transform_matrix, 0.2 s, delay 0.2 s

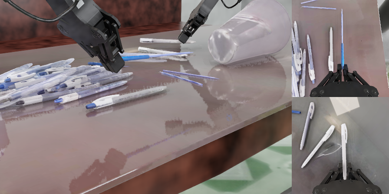R 494 -122 25, 36 45 -82, 77 -63 0, 9. L 241 240 60, 0 -58 -81, -100 0 0, 4. Camera -132 496 160, 74 -60 -30, -63 -77 -1
right matrix: 0.519 0.774 0.362 0.494 0.633 -0.633 0.446 -0.122 0.574 -0.002 -0.819 0.025; gripper: 0.009
left matrix: 0.006 -1.000 0.000 0.241 -0.814 -0.005 -0.581 0.240 0.581 0.003 -0.814 0.060; gripper: 0.004

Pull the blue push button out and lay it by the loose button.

right matrix: 0.517 0.777 0.360 0.495 0.635 -0.630 0.447 -0.122 0.574 -0.003 -0.819 0.014; gripper: 0.000
left matrix: 0.011 -1.000 0.004 0.242 -0.822 -0.011 -0.569 0.246 0.569 0.003 -0.822 0.058; gripper: 0.000
